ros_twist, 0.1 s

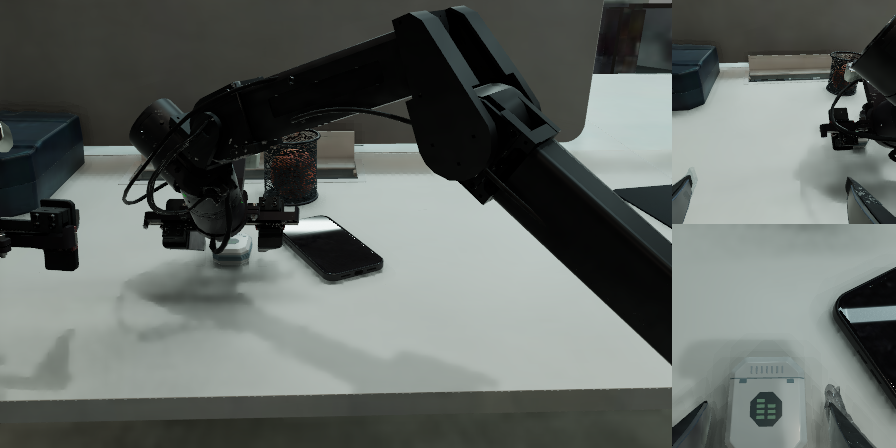R 425 129 22, 69 1 -72, 1 -100 0, 66. L 245 285 134, 98 -9 -15, -9 -100 1, 87. Camera -333 -13 379, 92 2 -40, 2 -100 0

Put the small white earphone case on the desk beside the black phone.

right_twist: {linear: {x: -0.003, y: -0.001, z: 0.098}, angular: {x: 0.00, y: 0.00, z: 0.00}}
right_gripper: {position: 0.069}
left_twist: {linear: {x: 0.000, y: 0.000, z: 0.000}, angular: {x: 0.00, y: 0.00, z: 0.00}}
left_gripper: {position: 0.087}
